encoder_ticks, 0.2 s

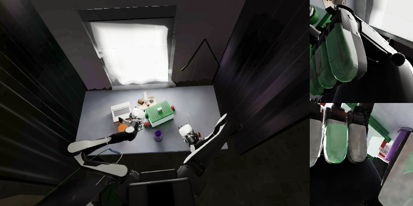R joints -76 -46 24 -133 -69 68, 265 -237 61, -7 38 -92, -98 -20 0, 52, tips 47 110 72, 48 33 75, 23 73 8, 36 71 -7, 49 71 -22. L joints 5 -50 23 70 56 4, 362 120 201, 2 -13 -99, 95 -31 6, 47, tips 26 -110 77, 27 -35 81, 18 -73 13, 35 -70 1, 50 -70 -13. Camera -133 8 1280, 51 -2 -86, -9 -100 -2
1189,1525,2322,535,1257,2826,52,47,110,72,48,33,75,23,73,8,36,71,-7,49,71,-22,2110,1476,2304,2842,2690,2097,47,26,-110,77,27,-35,81,18,-73,13,35,-70,1,50,-70,-13

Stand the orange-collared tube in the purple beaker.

1189,1525,2322,535,1257,2826,59,47,109,72,48,34,75,23,73,8,36,71,-7,49,71,-22,2087,1484,2298,2806,2690,2140,53,26,-109,77,27,-36,81,18,-73,13,35,-70,1,50,-70,-13
